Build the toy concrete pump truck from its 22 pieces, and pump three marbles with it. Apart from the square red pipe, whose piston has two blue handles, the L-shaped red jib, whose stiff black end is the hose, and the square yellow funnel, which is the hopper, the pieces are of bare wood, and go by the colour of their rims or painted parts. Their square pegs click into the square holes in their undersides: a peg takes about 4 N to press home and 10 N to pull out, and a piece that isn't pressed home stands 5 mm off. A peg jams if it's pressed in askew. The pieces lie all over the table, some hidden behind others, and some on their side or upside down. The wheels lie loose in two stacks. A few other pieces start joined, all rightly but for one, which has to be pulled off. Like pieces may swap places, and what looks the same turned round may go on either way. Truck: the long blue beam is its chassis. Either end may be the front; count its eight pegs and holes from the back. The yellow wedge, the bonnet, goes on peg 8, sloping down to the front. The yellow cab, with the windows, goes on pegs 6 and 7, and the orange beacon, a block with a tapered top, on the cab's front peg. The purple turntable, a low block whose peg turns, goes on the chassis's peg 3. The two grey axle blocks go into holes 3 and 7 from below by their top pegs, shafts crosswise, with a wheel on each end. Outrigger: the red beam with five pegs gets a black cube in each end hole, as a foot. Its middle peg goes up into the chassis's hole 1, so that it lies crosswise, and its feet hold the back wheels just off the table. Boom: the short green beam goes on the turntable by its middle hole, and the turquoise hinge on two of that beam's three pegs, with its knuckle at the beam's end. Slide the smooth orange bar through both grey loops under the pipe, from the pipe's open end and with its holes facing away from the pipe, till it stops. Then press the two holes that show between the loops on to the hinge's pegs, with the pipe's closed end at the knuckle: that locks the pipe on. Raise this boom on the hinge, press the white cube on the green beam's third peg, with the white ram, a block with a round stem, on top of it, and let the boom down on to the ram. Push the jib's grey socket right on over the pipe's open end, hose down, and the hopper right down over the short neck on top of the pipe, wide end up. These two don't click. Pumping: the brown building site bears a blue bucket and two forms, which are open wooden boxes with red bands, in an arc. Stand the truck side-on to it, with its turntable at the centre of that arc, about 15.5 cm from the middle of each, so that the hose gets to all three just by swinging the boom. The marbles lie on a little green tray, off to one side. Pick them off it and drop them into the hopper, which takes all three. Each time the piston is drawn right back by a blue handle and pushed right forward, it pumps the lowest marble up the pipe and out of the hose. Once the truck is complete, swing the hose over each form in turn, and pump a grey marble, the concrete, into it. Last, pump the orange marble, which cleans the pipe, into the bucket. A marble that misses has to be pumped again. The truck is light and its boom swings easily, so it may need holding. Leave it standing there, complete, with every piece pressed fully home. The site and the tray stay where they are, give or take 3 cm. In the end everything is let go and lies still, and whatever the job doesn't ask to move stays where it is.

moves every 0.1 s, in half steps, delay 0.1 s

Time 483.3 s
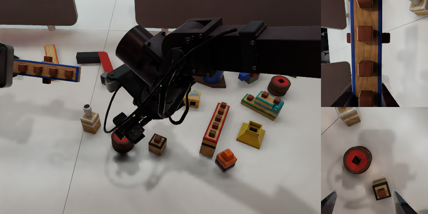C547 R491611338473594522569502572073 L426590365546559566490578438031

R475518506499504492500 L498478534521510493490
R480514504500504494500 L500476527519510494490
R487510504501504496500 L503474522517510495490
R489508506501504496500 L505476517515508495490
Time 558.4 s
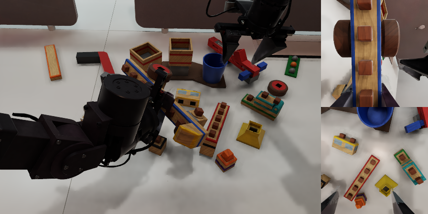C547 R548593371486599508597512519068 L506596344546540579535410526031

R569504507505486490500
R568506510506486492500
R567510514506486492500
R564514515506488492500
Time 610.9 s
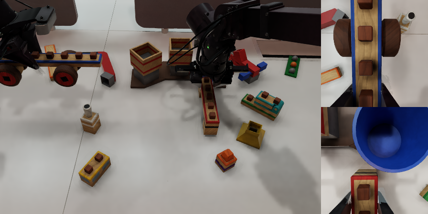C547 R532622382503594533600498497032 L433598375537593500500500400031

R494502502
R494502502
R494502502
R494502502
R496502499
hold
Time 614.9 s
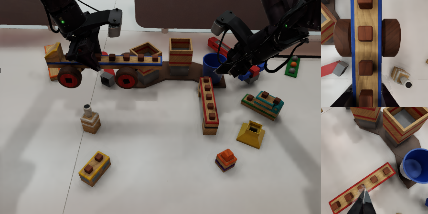C547 R536601373443578526553511584000 L472598374537593499499499400031

R494494494504480507500 L545512503
R495494491505476509500 L551520503
R497494490506472511500 L569526499
R496496493502480508500 L550518499
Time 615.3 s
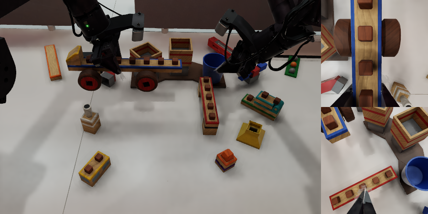C547 R536600372437575521541509591000 L483601373536593499499499400031

R493496492503478510500 L540526500
R493494490506474511500 L543538497
R496494489506472511500 L554542493503500501490
R495496491504480507500 L541524497
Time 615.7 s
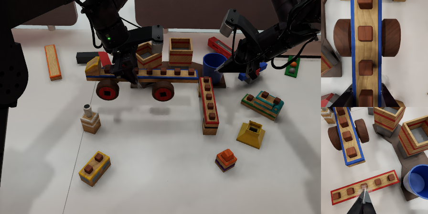C547 R536599371431571515528507596000 L492607370536593498499498400031

R493498490502478508500 L530522503
R493496490503474510500 L526526502
R494496487504474511500 L528528502
R494498489503482510500 L523518501
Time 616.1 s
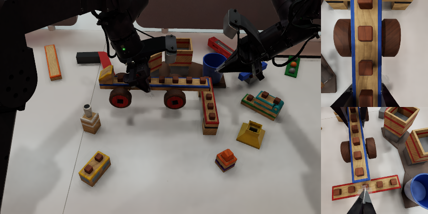C547 R536599370428569507515505599000 L497612369536593498499498400031

R484502490502486508500 L514512506
R479508492500488506500 L509510508
R477508493500490506500 L508510506
R479508494500490506500 L508510504
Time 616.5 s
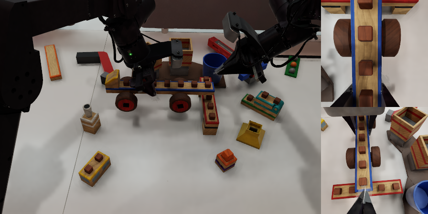C547 R535601370426568504508503600000 L499613369536593498499498400031

R480506496501492508500 L508510504
R482508495500492506500 L506510506
R480506496500492506500 L506508506
R484504495500494506500 L506506505
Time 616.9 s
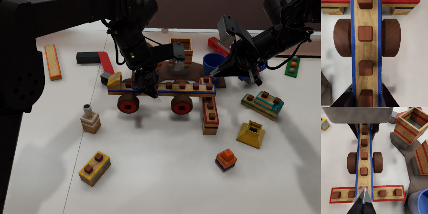C547 R532602369426567501504503600000 L500615369536593498499498400031

R489498497500496506500 L504504505
R492498496499498504500 L502502506
R494498495 L502502506
R494498495497498505500 L502502506
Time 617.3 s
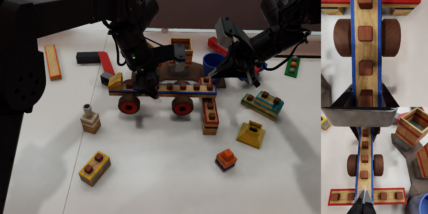C547 R532602369425566501503502600000 L500615369536593498499498400031

R494498495497498505500 L502502506
R495498497 L501502504
R497502497
hold
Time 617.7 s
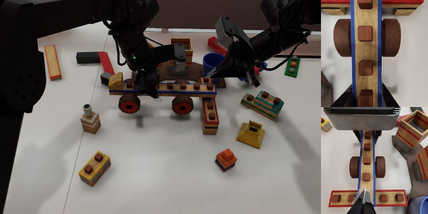C547 R531602369424565500502502600000 L500615370536593499500499400031

hold
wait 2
L503502501
L503504501
L503504501
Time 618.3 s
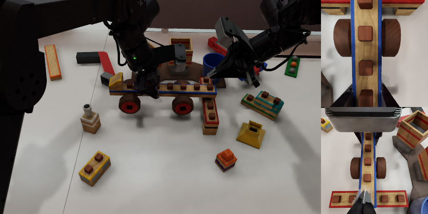C547 R531602369424565500502503600000 L501616370536593499500499400031

L503502503
hold
hold
hold
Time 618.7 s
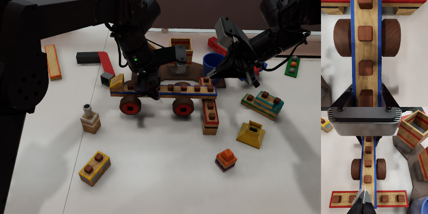C547 R531602369424565500502503600000 L501617370536593499500499400031

L503496501
L503496501
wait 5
L498502501
L498502501
L500506500
L499508498
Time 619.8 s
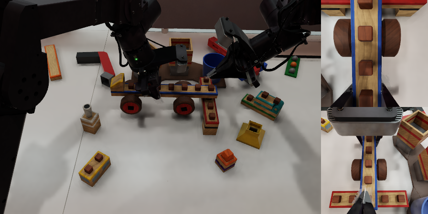C547 R531602369424565500502503600000 L501616370536593500500500400031

L497510499
L497508499
L499510498
L498510501
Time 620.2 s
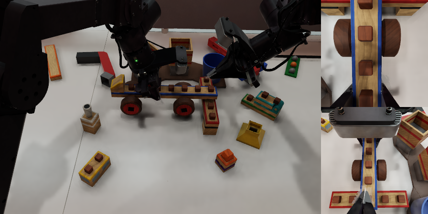C547 R531602369424565500502503600000 L501618370536593500500500400031

L498506501
L500504500
L500506500
L500506500
L499504498
hold
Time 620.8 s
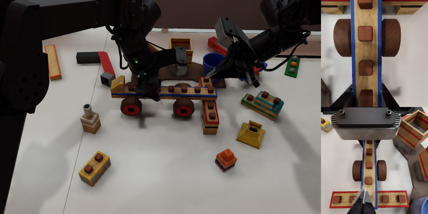C547 R531602369424565500502503600000 L501618370536593500500500400031

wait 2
R501504502
R503510501
R503514501
R503516503
